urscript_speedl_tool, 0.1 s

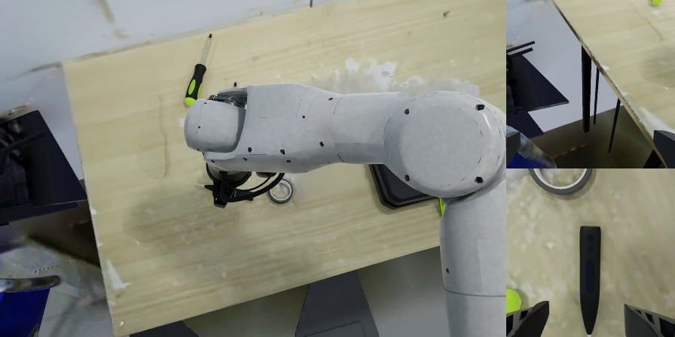R -47 877 265, -1 100 1, -22 1 -98, 45. L -391 810 -9, 13 58 80, 99 -2 -15, 80. Camera 962, 0 95 31, 100 0 0

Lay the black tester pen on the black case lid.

speedl(in_tool([0.008, -0.004, 0.146, 0.02, 0.04, -0.03]), a=5) # right
rq_move(114) # right
speedl(in_tool([0.000, 0.000, 0.000, 0.00, 0.00, 0.00]), a=5) # left
rq_move(0) # left
